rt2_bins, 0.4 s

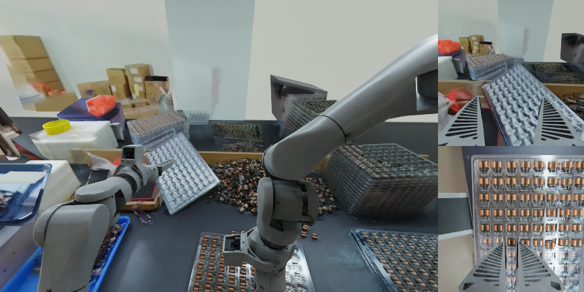R 87 -80 45, 0 0 -100, 99 -12 0, 23. L 447 268 203, 94 0 -34, 0 -100 0, 119. Base. Camera -119 25 600, 87 0 -50, 0 -100 1

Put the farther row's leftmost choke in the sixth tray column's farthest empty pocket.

0 127 128 132 128 128 128 202 128 128 128 128 128 128 3 128 128 128
